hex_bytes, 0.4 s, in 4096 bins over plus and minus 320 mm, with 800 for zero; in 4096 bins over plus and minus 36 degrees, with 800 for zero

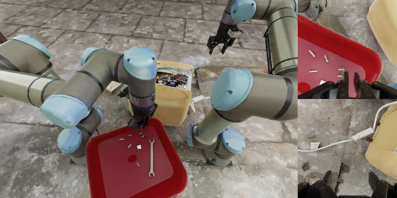R 387 489 717, 0 100 -1, -99 0 -15, 70. L -22 510 267, 0 100 0, 68 0 73, 12. Camera 888, -1 79 61, 100 1 0

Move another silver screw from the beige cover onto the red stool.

80080080080080080032DB149C57F680680A4E8DC3
